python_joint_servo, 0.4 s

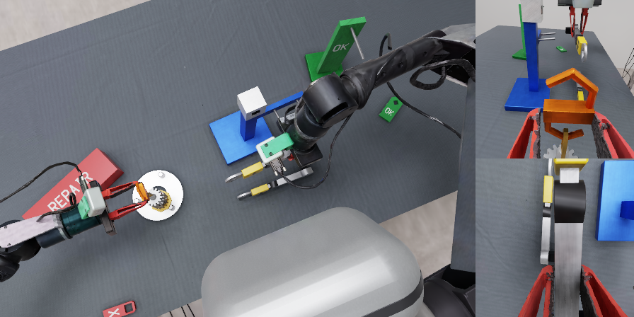R joints 42 140 -46 1 -80 2, 322 -139 204, -4 17 -98, 100 4 -3, 15. L joints -19 112 -67 105 -40 -79, 358 190 230, 2 -98 -19, -100 -3 3, 36. Camera 204 34 919, 21 -9 -97, -39 -92 0
right.servo_j([0.735, 2.441, -0.807, 0.014, -1.401, 0.041])
right.gripper.move(0.015)
left.servo_j([-0.327, 1.957, -1.169, 1.833, -0.701, -1.375])
left.gripper.move(0.036)

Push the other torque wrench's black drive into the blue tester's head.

right.servo_j([0.910, 2.556, -0.994, 0.171, -1.424, -0.036])
right.gripper.move(0.000)
left.gripper.move(0.000)
